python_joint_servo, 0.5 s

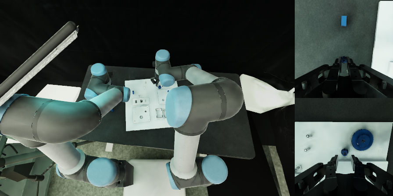R joints -173 -65 106 -131 -90 3, 551 -49 62, 0 0 -100, 7 -100 0, 32. L joints -192 -77 125 -139 -90 -15, 477 287 56, 0 -1 -100, 6 -100 1, 11. Camera -37 35 1001, 46 1 -89, -2 -100 -2
right.servo_j([-3.021, -1.142, 1.858, -2.284, -1.573, 0.052])
right.gripper.move(0.032)
left.servo_j([-3.343, -1.338, 2.181, -2.418, -1.574, -0.268])
left.gripper.move(0.011)

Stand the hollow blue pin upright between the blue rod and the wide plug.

right.servo_j([-3.024, -1.096, 1.860, -2.333, -1.573, 0.051])
left.servo_j([-3.341, -1.282, 2.200, -2.490, -1.573, -0.266])
left.gripper.move(0.000)
